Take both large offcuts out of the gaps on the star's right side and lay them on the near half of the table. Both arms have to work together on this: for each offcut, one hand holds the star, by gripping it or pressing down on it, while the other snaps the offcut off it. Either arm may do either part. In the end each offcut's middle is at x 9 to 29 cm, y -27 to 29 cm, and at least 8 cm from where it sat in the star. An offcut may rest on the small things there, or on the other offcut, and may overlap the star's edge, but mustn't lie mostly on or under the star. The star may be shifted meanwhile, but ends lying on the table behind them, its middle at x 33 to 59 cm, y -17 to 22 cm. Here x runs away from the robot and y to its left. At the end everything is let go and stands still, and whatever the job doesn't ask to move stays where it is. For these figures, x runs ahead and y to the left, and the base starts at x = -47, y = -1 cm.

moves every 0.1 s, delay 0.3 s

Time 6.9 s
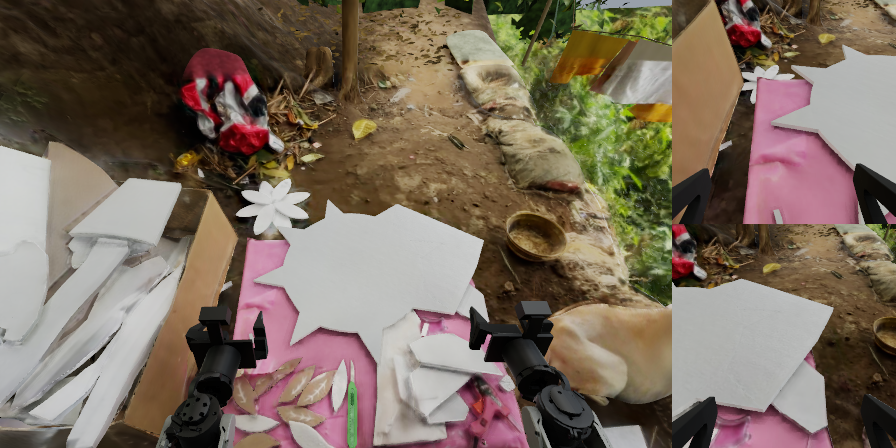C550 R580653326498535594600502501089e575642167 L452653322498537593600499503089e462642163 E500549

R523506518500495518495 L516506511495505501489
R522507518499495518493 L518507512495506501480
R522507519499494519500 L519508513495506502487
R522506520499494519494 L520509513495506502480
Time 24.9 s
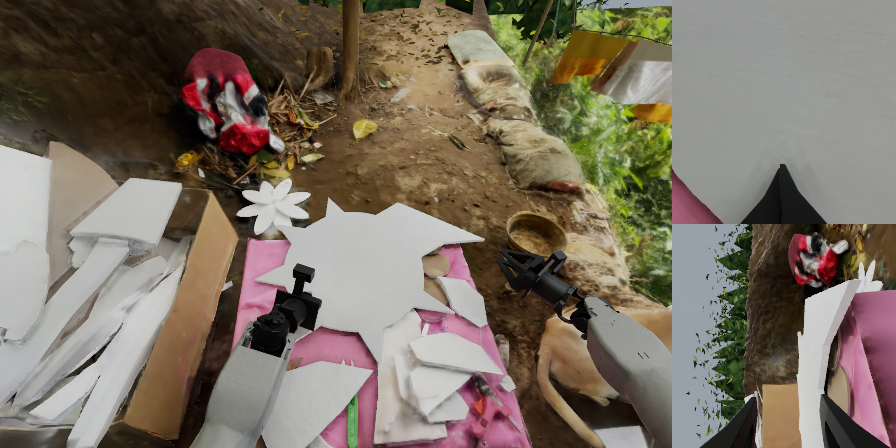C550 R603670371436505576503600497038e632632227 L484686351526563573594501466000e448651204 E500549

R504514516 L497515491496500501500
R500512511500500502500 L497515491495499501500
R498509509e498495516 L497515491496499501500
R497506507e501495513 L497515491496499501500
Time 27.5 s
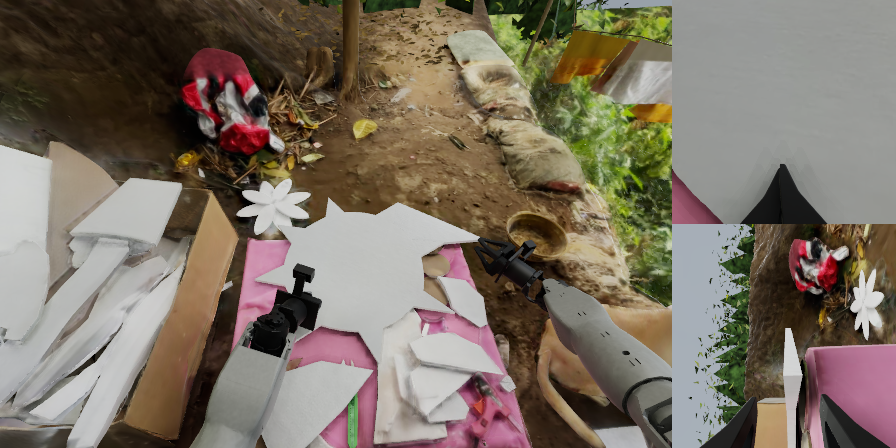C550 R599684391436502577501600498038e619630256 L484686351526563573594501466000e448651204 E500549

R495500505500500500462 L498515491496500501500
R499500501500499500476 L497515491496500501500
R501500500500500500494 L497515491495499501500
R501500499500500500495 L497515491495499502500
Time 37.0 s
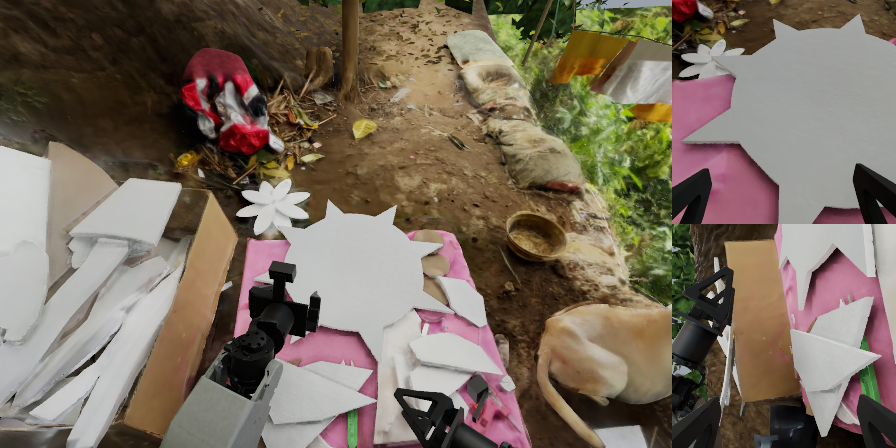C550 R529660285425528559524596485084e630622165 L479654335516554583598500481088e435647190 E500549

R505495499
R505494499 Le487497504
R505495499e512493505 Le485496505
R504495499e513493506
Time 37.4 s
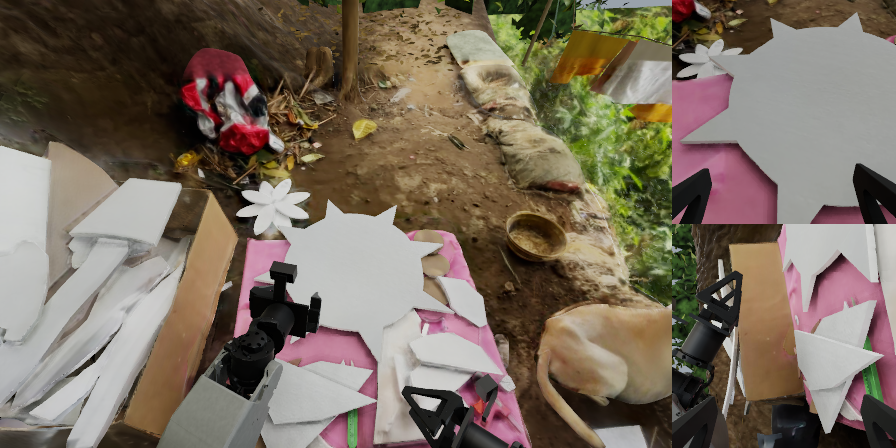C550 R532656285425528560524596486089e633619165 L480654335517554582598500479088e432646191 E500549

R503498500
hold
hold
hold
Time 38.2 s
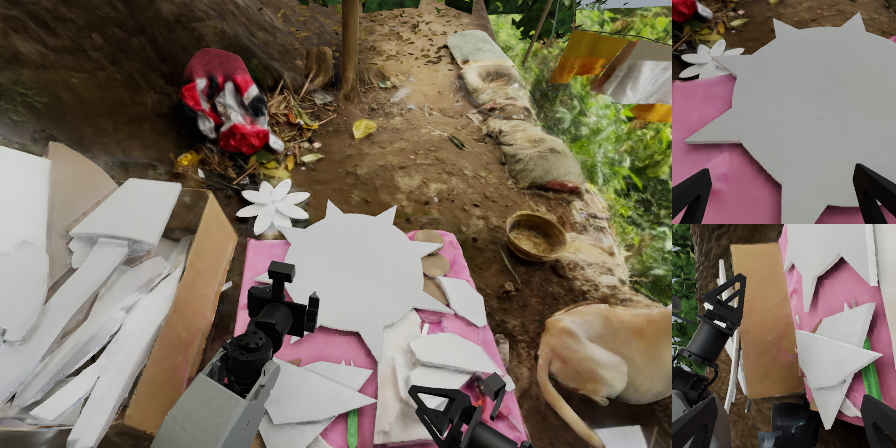C550 R534654285425528559525596486089e637616166 L479654335517554583598501480088e428645192 E500549

hold
hold
hold
hold
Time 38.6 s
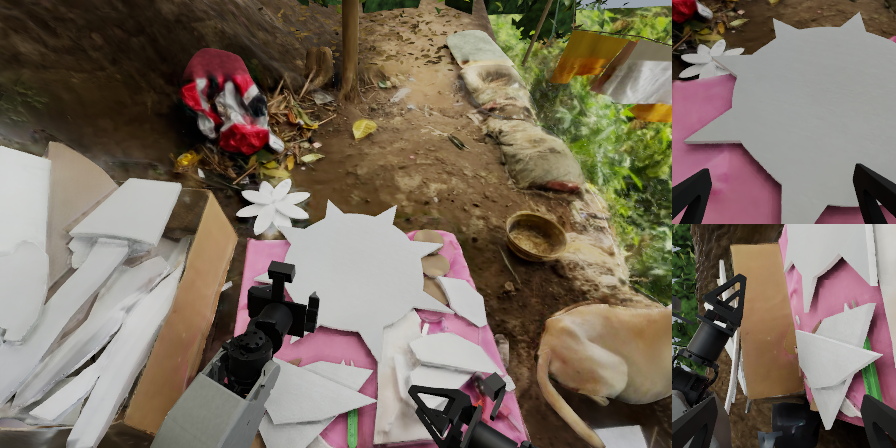C550 R534654285425528559525596486089e637616166 L479654335517554583598501480088e428645192 E500549

hold
hold
hold
hold
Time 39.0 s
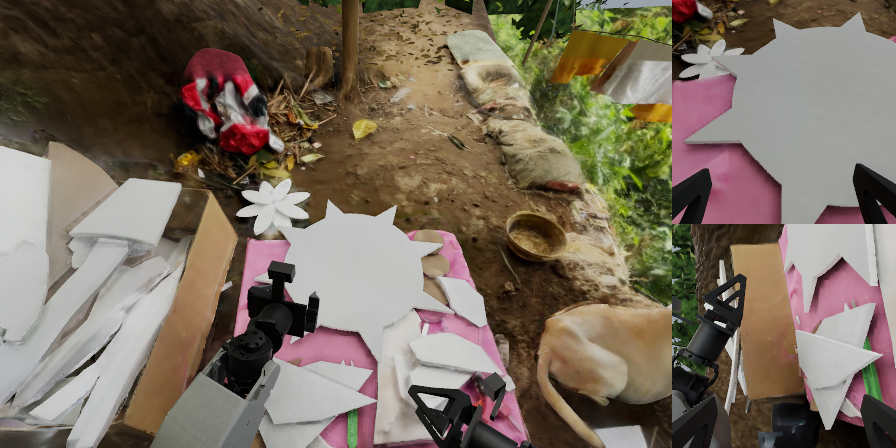C550 R534654285425528559525596486089e637616166 L479654335517554583598501480088e428645192 E500549

done
